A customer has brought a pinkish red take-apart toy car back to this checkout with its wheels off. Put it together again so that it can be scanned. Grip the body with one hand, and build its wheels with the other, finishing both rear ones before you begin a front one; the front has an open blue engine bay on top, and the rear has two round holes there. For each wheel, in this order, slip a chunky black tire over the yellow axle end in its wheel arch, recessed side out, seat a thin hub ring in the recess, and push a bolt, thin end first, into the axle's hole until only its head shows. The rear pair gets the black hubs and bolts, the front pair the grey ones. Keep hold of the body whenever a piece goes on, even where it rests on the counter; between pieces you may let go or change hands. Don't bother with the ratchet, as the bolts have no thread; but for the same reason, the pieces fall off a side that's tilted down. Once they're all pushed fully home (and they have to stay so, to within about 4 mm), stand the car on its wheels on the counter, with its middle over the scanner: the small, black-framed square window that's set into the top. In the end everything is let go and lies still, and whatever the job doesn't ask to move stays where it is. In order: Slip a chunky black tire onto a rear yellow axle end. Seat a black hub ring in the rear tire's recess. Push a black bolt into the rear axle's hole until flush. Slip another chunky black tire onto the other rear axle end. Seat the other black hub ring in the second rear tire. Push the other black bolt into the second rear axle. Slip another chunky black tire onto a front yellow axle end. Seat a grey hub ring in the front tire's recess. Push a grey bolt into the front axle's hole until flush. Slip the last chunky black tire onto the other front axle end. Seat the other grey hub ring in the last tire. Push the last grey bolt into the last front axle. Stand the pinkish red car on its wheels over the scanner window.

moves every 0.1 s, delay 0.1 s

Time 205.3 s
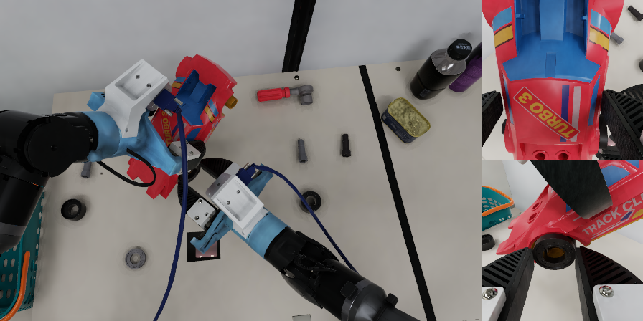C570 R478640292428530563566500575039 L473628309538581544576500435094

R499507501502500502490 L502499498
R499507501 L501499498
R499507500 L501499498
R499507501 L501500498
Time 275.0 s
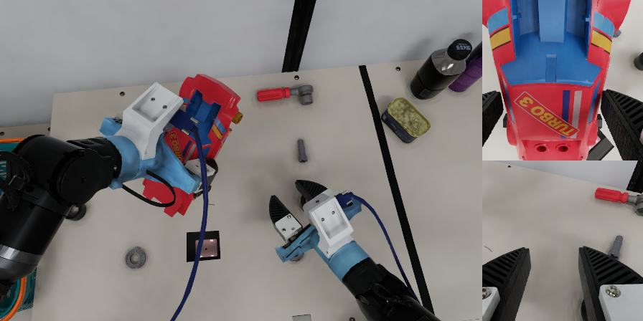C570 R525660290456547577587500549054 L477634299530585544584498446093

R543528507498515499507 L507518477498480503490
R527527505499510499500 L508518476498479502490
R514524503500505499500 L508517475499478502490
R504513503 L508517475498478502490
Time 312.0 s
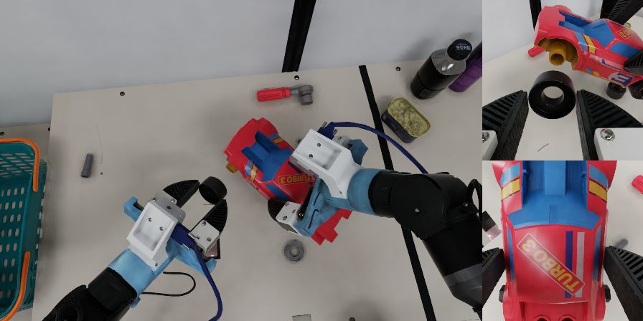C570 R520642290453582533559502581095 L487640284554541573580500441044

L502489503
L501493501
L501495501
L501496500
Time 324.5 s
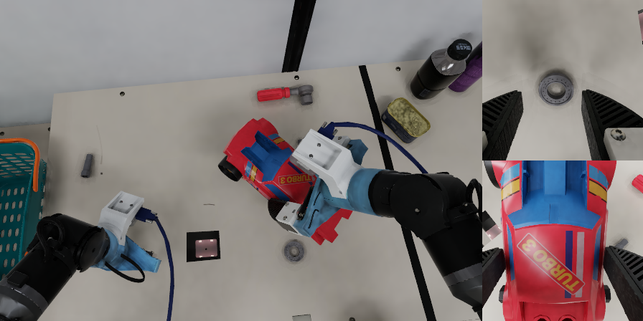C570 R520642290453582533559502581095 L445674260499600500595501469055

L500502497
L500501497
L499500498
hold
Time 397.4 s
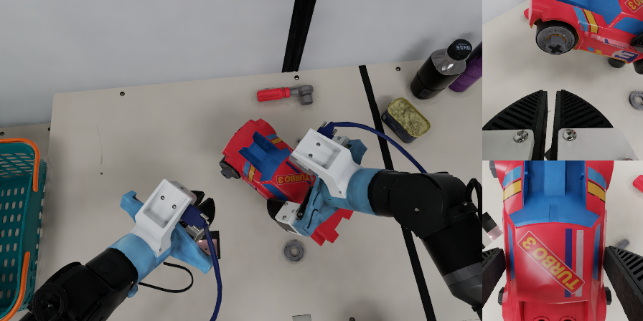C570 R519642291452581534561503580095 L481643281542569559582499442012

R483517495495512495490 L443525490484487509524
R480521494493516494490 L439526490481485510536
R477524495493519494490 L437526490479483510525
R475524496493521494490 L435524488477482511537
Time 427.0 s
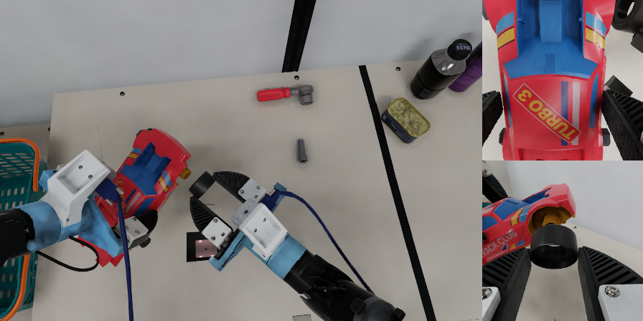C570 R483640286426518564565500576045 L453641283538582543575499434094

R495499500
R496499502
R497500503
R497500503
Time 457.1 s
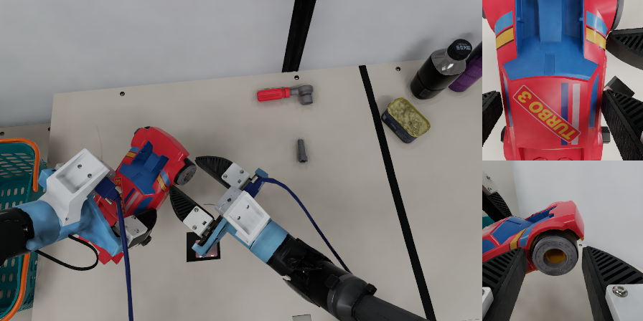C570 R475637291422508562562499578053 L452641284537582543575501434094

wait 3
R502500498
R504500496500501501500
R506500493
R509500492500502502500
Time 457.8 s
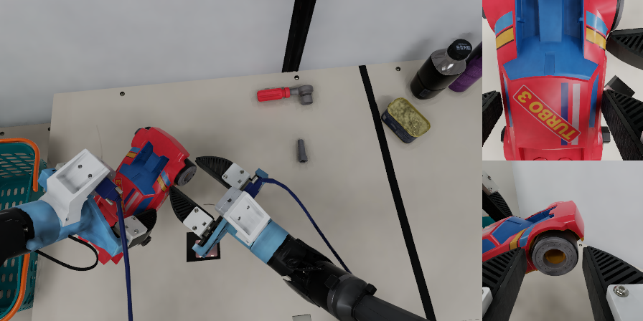C570 R476637290422507562562499578053 L453641283537582543575500434094

R510500492 L498500501
R511500492 L497499502
R509499494 L495499504
R506499495 L494499505501497500490
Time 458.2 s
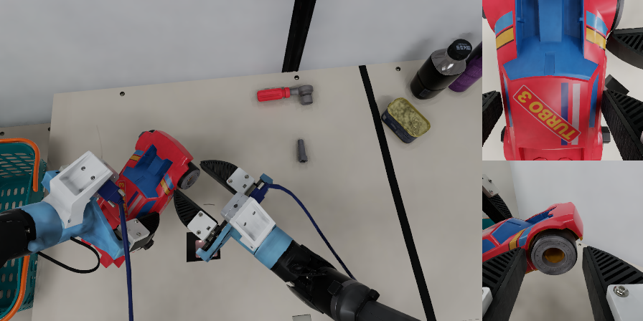C570 R478637289423506563563500577053 L454641282539583541574498433094

R504500496500501500474 L494499505
R504500496500501500474 L496499504
R504500496500500500483 L496499504
R504500497500500499483 L497499503
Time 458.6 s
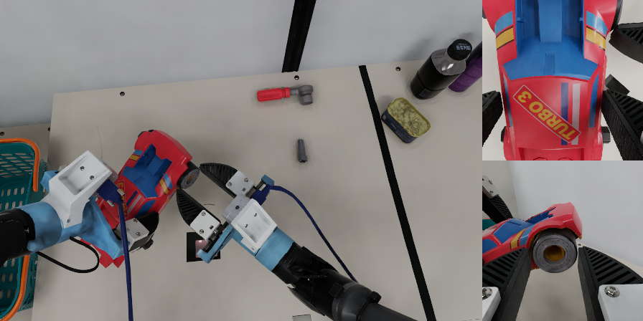C570 R478637289423506564564501577045 L454641282539582541575498434094

R503500497500500499483 L498499503
R502501498 L499500502
R501502499
hold
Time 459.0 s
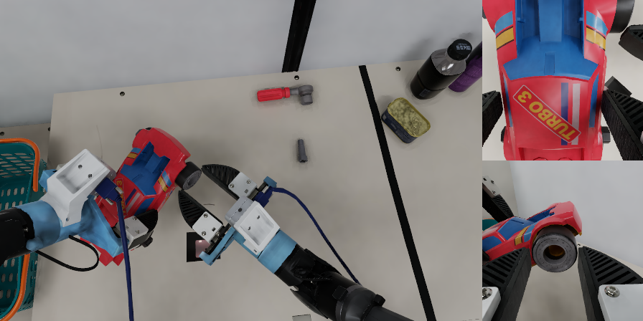C570 R479636288423506564564500577045 L453641283538582543576499435094

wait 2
R500501502
R500501503
R499501504
R498500504
R498500504
R497499505
R496499505
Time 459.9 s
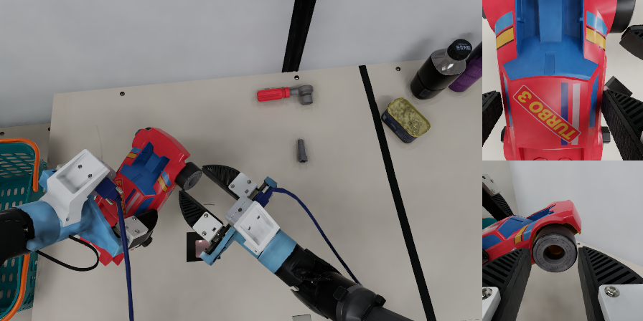C570 R479637288423507564564500577045 L453641283538582543576499435094

R496499506
R496499506
R495500506
R495500505
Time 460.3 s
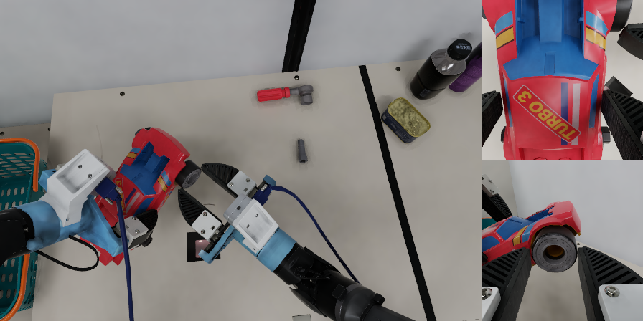C570 R478636289423507564564500577045 L453641283538582543576499435094

R495500505
R496500504
R497500504
R497500504
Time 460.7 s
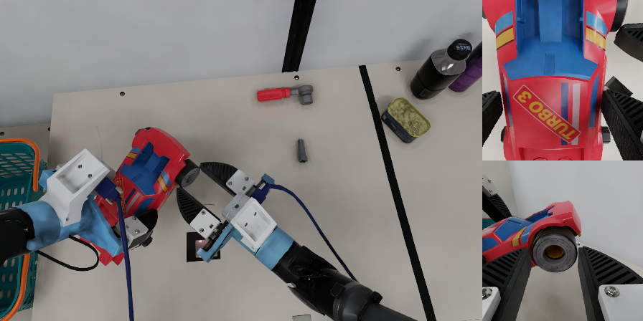C570 R478636289423507564564500577045 L453641283538582543576499435094

R497500504
R498500503
hold
hold
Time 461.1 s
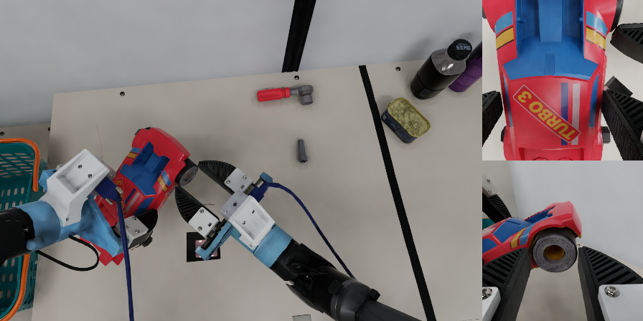C570 R477637290423507563564500577045 L453641283538582543576499435094

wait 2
R500500501
R499500501
R499500502
R498500502
hold
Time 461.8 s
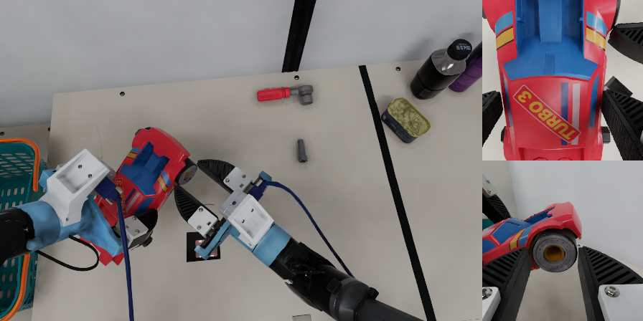C570 R477636290423507563564500577045 L453641283538582543576499435094

hold
R500500500500501500518
R500500500500501500518
R500500500500501501515
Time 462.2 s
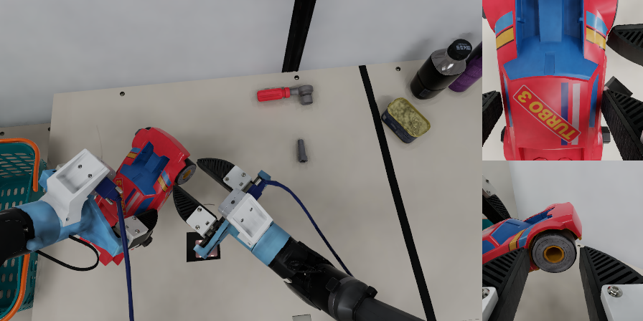C570 R477636291423507564564500577060 L453641283538582543576499435094

hold
hold
R500498499
R499498498
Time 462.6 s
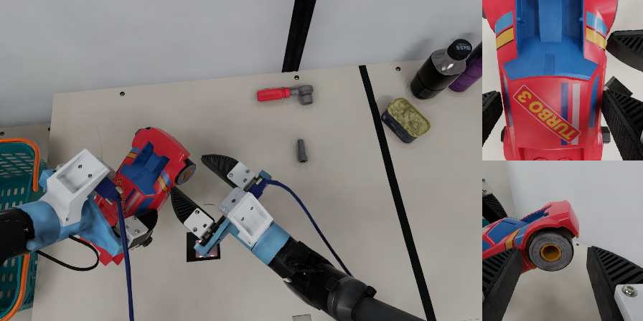C570 R477637291424507564565500576062 L453641283538582543576499435094

R499498498
hold
hold
hold
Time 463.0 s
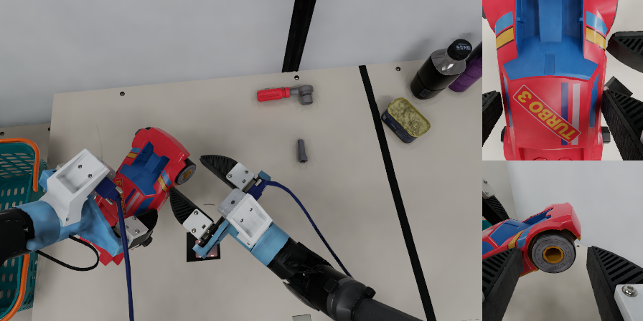C570 R476636291424506564564500576062 L453641283538582543576499435094

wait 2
R508502494
R515502487
R527504487500503498500
R535505491500506498500
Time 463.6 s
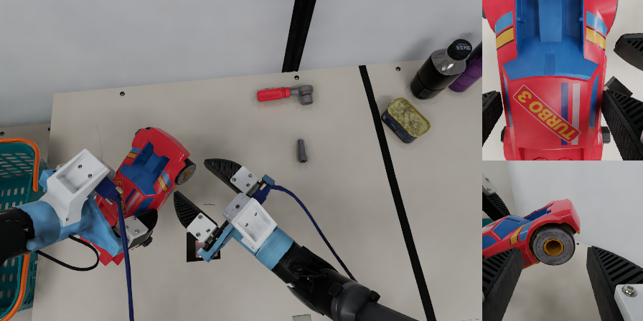C570 R480638288424507565565500576062 L453641283538582543576499435094

R541506504500511496500
R545508514499515494500
R550511528498521492496
R553516537495524490500
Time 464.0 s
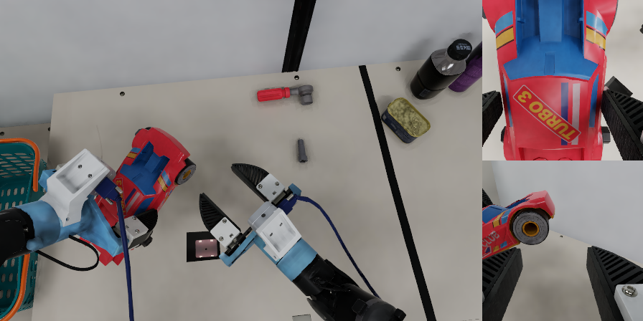C570 R493639291434510575575496566061 L453641283538582543576499435094

R556522542492527488494
R558524543489528488500
R558525539486528489494
R558528535483527491495
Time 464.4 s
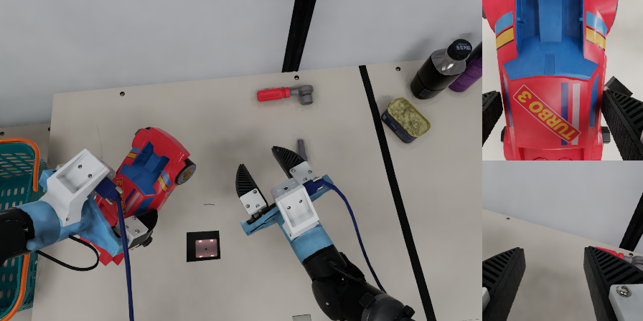C570 R511645305463524590591490541054 L453641283538582543576499435094

R553533527478524493492
R548536522476522496494
R538538514476518500492
R530539510477515502495
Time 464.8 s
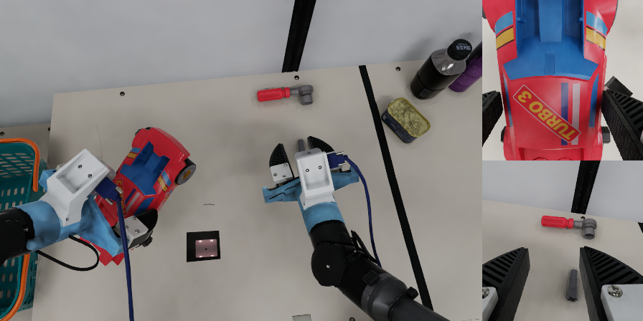C570 R528655313490546588598490516045 L453641283538582543576499435094

R520539506479511505495
R512537504481508507500
R504533501488503506500
R499528500494500504500
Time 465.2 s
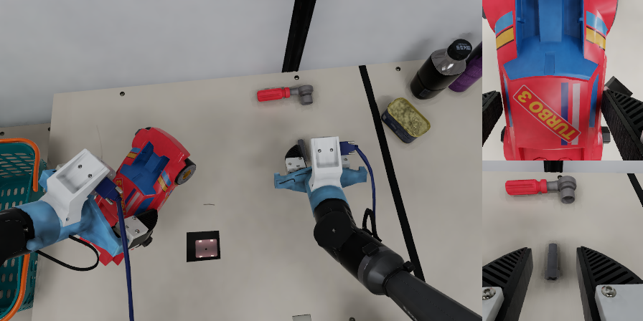C570 R535667314498562578600496505041 L453641283538582543576499435094

R496517500497499503500
R497510499
R499506498
R500505498
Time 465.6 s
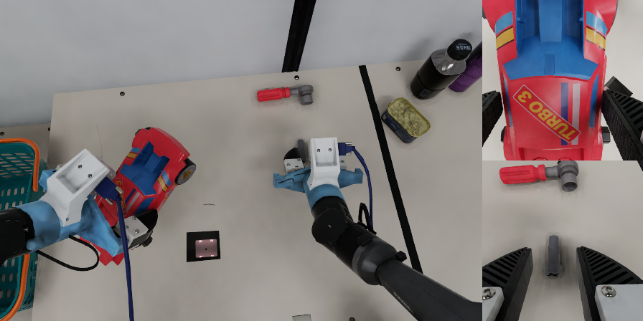C570 R534670315497563578600498505041 L453641283538582543576499435094

R499505498
R499505498
R499504498
R500503498
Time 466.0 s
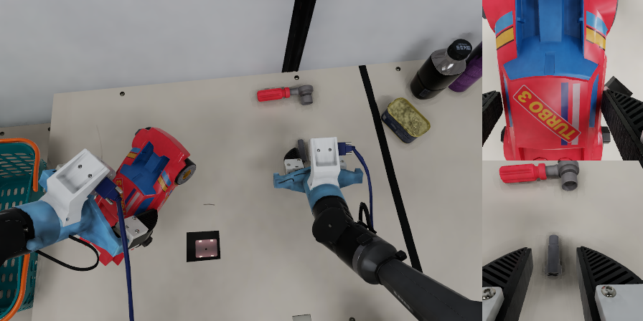C570 R534671315496564577600498506041 L453641283538582543576499435094

R500502498
hold
hold
hold
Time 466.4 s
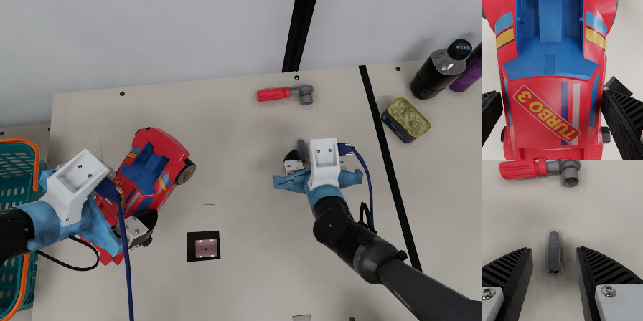C570 R534671314496564576600498507041 L453641283538582543576499435094

hold
R498509502
R496518503501500500500
R496521503
R498517503
R499509503
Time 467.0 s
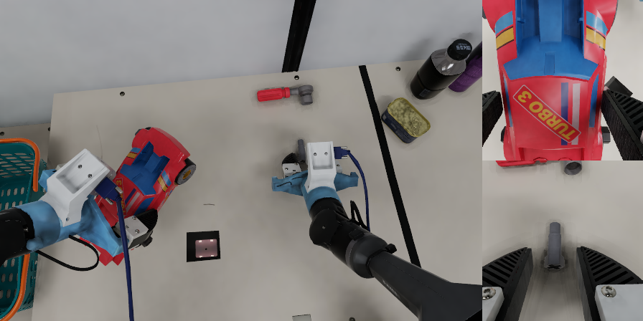C570 R534678314496566575600499506041 L453641283538582543576499435094

R499505503
R499501503
R500499503
hold
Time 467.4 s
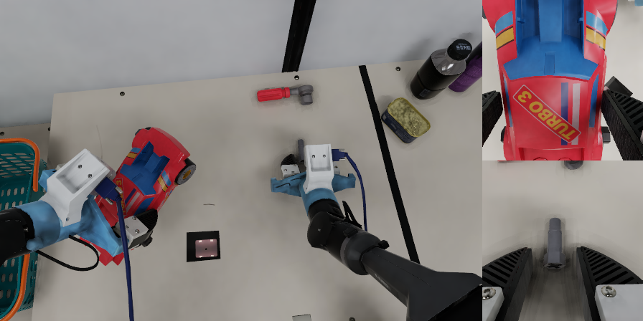C570 R533680315496565576600500506041 L453641283538582543576499435094

hold
hold
R500499501501500500467
R500499501501500500467
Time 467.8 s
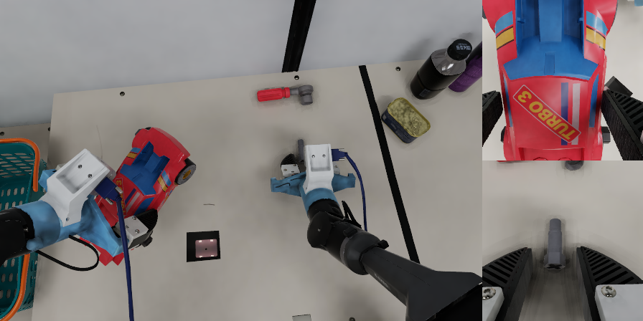C570 R533680315496564576600499506029 L453641283538582543576499435094

R500500500501500500480
R500500500501500500489
R500499500500500500489
R500500500500500500489
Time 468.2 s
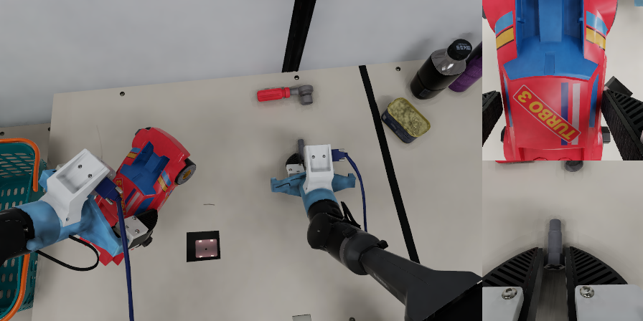C570 R533680315496564577600499506020 L453641283538582543576499435094

R500490500
R500481500
R494466497503497500490
R488455494507493500490
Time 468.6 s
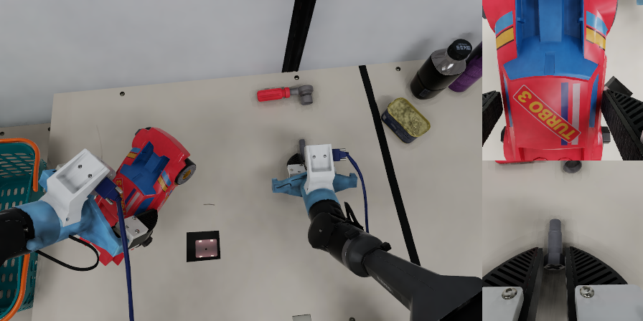C570 R534677314497564577600497506020 L453641283538582543576499435094

R479449490512488501490
R475451485513485501490
R469458476514481502490
R464460471516478503490
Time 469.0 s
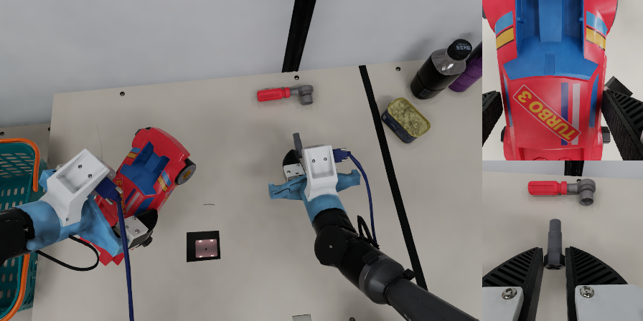C570 R527662310484553583598496521020 L453641283538582543576499435094

R458463464516475506490
R456464459516473507490
R454468454514472508490
R454471450512472509490
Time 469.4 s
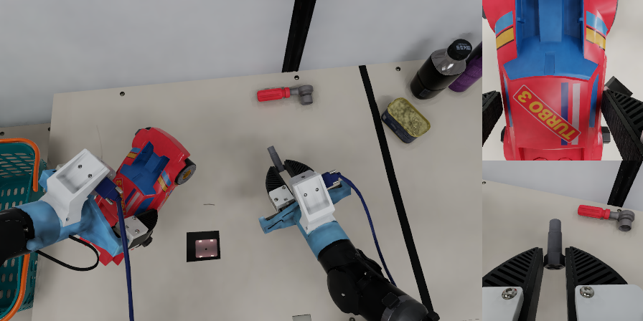C570 R514653297457539581587496549020 L453641283538582543576499435094

R456475454509475509490
R459478458507477508490
R462482466505481507490
R463484471504483506490
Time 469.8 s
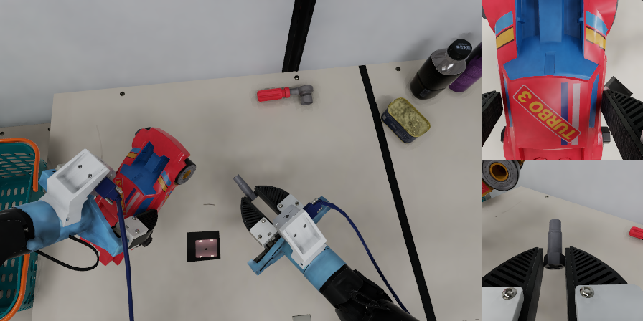C570 R500648282434530568571499570020 L453641283538582543576499435094

R465485488503489505490
R466487503502494503490
R476488509502498503490
R487488508502500503490
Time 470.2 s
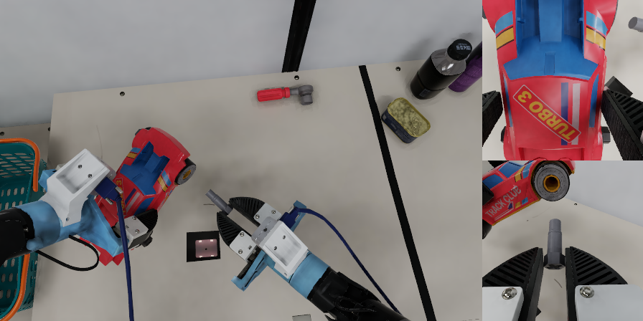C570 R490646279426528561564499577020 L453641283538582543576499435094

R495491505
R497491504
R497491504
R498490505
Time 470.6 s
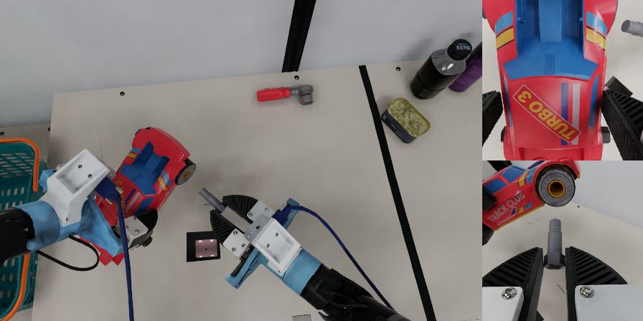C570 R489646279426527561564500577020 L453641283538582543576499435094

R498492504
R499495502
R500497501
hold
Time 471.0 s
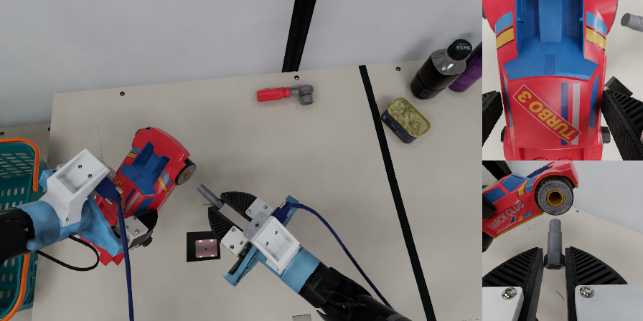C570 R489644280426526562564500577020 L453641283538582543576499435094

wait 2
R499498501
R498496501
R498494502
R498495501
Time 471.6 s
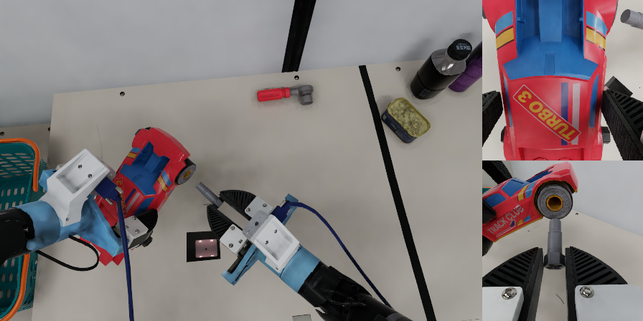C570 R488642281426524562564500577020 L453641283538582543576499435094

R498495501
R498495500499500498490
R498494500
R499495500
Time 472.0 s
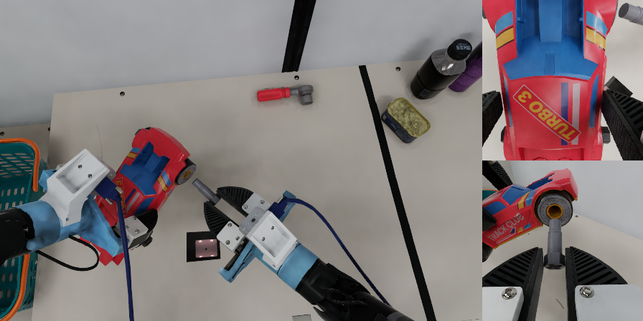C570 R487640282426525562564499577020 L453641283538582543576499435094

R499497501
R498499501
R498500502
R498502502
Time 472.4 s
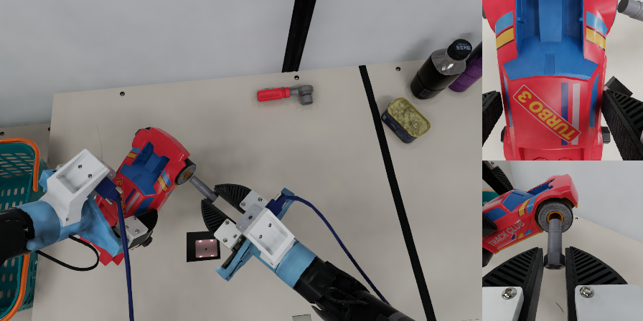C570 R486638282426524563564499577020 L453641283538582543576499435094

R498504502
R498505502
R498505502
R498505502
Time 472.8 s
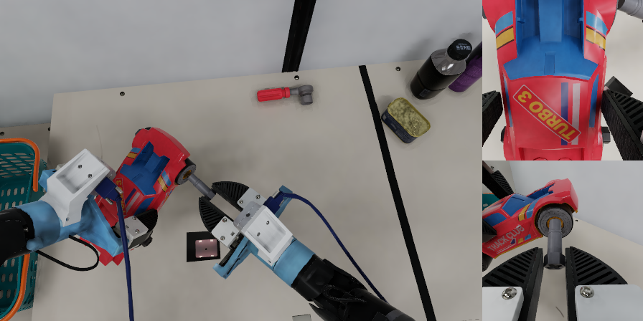C570 R485638283426524563564499577020 L453641283538582543576499435094

R499506501
R500506500
R500506499
R500506499
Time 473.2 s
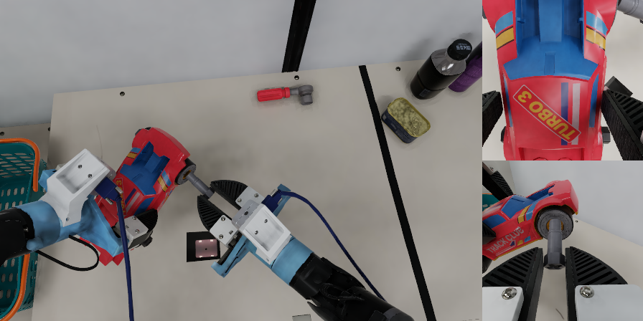C570 R485638284426524563564499577020 L453641283538582543576499435094

R500506499
R500505499
R500503500
hold
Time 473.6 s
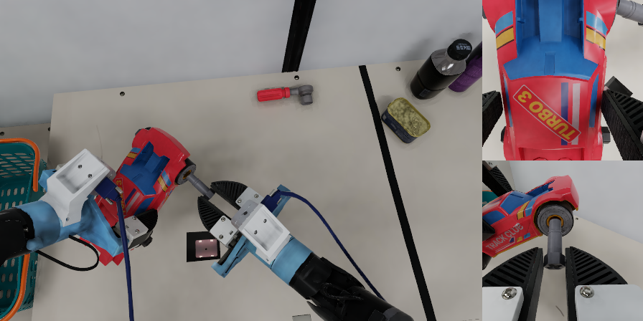C570 R485639283426526562564499577020 L453641283538582543576499435094

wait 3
R499499500500501500490
R498499500
R498499501
R498500502
